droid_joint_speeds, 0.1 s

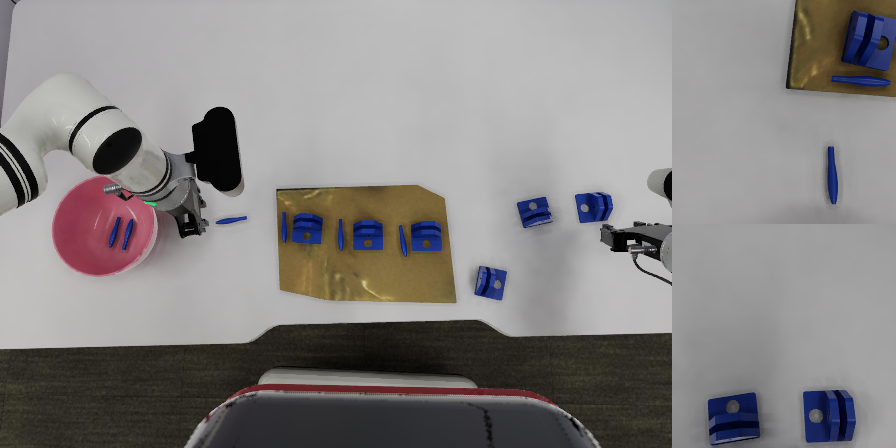R joints 2 82 -123 -87 39 42 24, 300 -348 77, 36 4 -93, 10 -100 -1, 38. L joints -51 -87 150 63 -73 -57 39, 324 245 80, 0 0 -100, -98 -19 0, 23. Camera 143 7 861, 21 5 -98, 1 -100 -5

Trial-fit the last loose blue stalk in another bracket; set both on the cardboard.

[0.11, 0.05, -0.01, 0.16, 0.05, -0.03, -0.05, 0.40, -0.04, -0.15, 0.02, -0.16, 0.02, 0.03, 0.01, 0.63]
